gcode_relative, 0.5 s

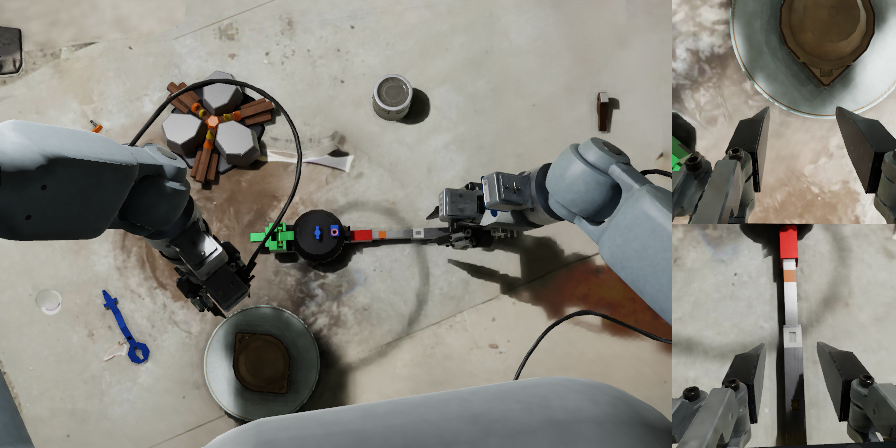R 326 -158 57, 5 53 -85, 99 -11 0, 36. L 253 148 79, -38 -19 -91, -57 82 7, 43. Camera 117 19 1204, 20 -3 -98, -14 -99 0

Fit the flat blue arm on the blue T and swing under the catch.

T1 G91 G1 X-1.3 Y-6.7 Z-6.2 A0.0 B0.0 C0.0 S34.4
T2 G91 G1 X-34.3 Y25.5 Z7.9 A-0.3 B2.9 C-20.5 S44.0
